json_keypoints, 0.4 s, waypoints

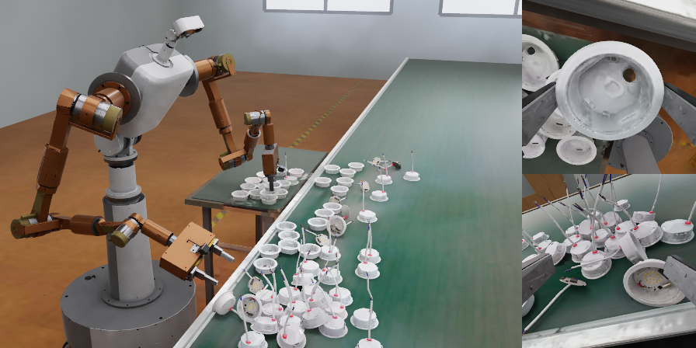R 427 -459 108, 93 0 -37, -11 -96 -27, 84. L 314 297 70, 9 1 -100, 21 -98 1, 73. Camera 991 -1671 874, -33 88 -34, 94 35 0
{"right": {"points": [315.5, -459.5, 153.0, 432.4, -409.6, 122.5, 421.3, -509.1, 94.4]}, "left": {"points": [303.1, 295.9, 190.0, 324.0, 251.5, 71.1, 304.4, 342.0, 69.9]}}

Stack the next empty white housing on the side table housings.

{"right": {"points": [315.6, -459.8, 153.2, 432.6, -409.9, 122.6, 421.5, -509.4, 94.6]}, "left": {"points": [273.5, 331.2, 174.0, 292.1, 289.8, 54.8, 275.8, 375.1, 54.2]}}
